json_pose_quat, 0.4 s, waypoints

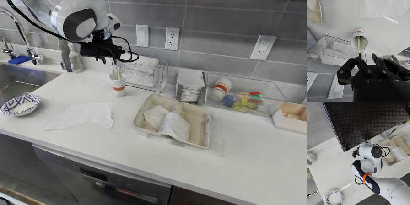R 625 35 366, 44 16 -88, -30 95 2, 48. Camera 26 -362 667, 75 21 -62, 29 -96 3
{"arm": {"position": [0.625, 0.035, 0.366], "rotation": [0.238, -0.148, 0.959, 0.045], "gripper": 0.048}}

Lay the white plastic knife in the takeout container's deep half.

{"arm": {"position": [0.655, 0.017, 0.359], "rotation": [0.252, -0.182, 0.949, 0.047], "gripper": 0.034}}
